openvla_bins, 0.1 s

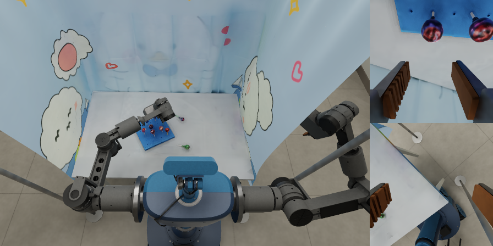R 504 22 979, -3 22 98, 70 70 -14, 68. L -184 -72 1310, -25 9 96, -84 48 -26, 35. Camera 1229, 2 -50 -86

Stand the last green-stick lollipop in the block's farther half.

128 128 128 128 128 128 255 128 127 128 139 124 88 131
